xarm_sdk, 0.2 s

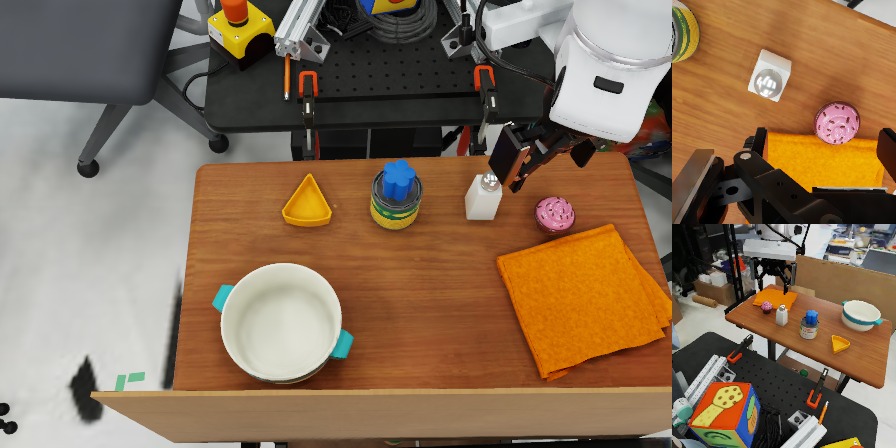R 510 166 114, -1 2 -100, -39 92 2, 80. Camera 853 -56 645, -46 -2 -89, -2 100 -2
arm.set_servo_cartesian([510.1, 165.7, 113.7, 178.6, 0.0, -157.3])
arm.set_gripper_position(763)

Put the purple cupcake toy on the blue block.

arm.set_servo_cartesian([516.5, 184.4, 98.4, 179.8, -0.1, -152.4])
arm.set_gripper_position(758)
